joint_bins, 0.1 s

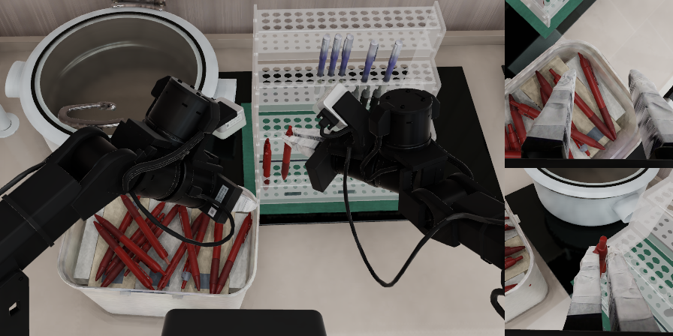R joints 24 104 -77 -8 25 -15, 429 -67 225, 55 74 -38, 80 -60 0, 9. L joints -41 115 -122 56 -11 -4, 339 10 222, 27 -55 -80, -67 -70 26, 45. Camera -1 -4 854, 52 -1 -86, 0 -100 2

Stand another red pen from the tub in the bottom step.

129 132 129 122 127 128 0 121 130 120 143 148 102 116
